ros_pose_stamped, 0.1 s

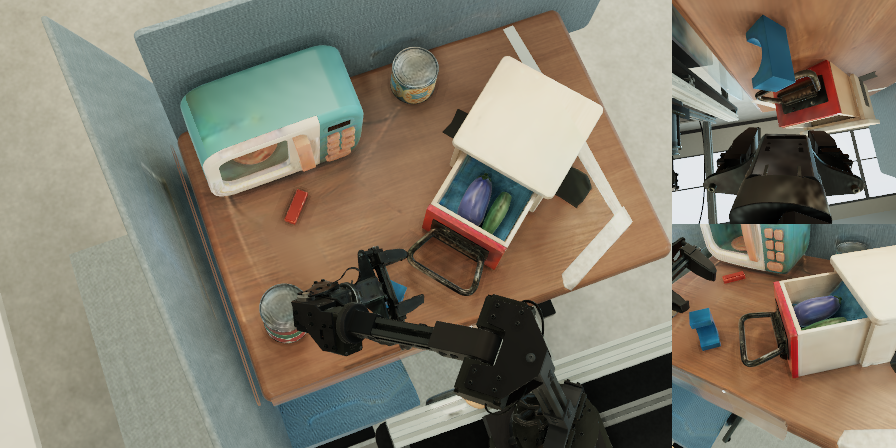R 223 118 111, 12 -84 -53, 99 4 16, 48. Camera -16 285 1266, 28 -9 -96, -30 -95 0
pose: {position: {x: 0.2232, y: 0.1176, z: 0.1114}, orientation: {x: 0.633, y: 0.603, z: -0.283, w: 0.394}}
gripper: {position: 0.0482}

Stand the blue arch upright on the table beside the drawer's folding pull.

pose: {position: {x: 0.2261, y: 0.1216, z: 0.1121}, orientation: {x: 0.681, y: 0.555, z: -0.321, w: 0.354}}
gripper: {position: 0.0487}
